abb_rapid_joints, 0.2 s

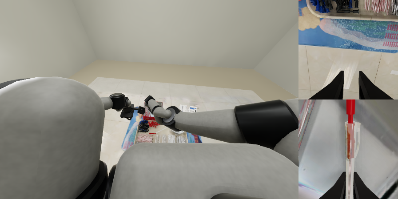R joints -13 -42 17 -42 -81 56 -17, 553 1 21, 24 -17 -96, 55 -79 27, 8. L joints -39 69 -63 -132 -18 49 -64, 382 198 182, -3 -1 -100, -100 5 3, 16. Torso joints 439. Base. Camera 66 61 687, 70 0 -71, 1 -100 0
T_ROB_R: MoveAbsJ [-13.0,-42.2,17.5,-41.9,-81.2,55.7,-16.8], vmax, fine, tool0;
T_ROB_R: g_MoveTo 8.1;
T_ROB_L: MoveAbsJ [-39.0,69.2,-63.4,-132.3,-17.9,48.9,-64.3], vmax, fine, tool0;
T_ROB_L: g_MoveTo 16.3;
Set_torso [439.2];
Set_base [0.0,0.0,0.0];

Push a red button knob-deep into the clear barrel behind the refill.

T_ROB_R: MoveAbsJ [-12.9,-42.2,17.6,-41.7,-81.3,55.3,-17.3], vmax, fine, tool0;
T_ROB_R: g_MoveTo 3.7;
T_ROB_L: g_MoveTo 15.9;
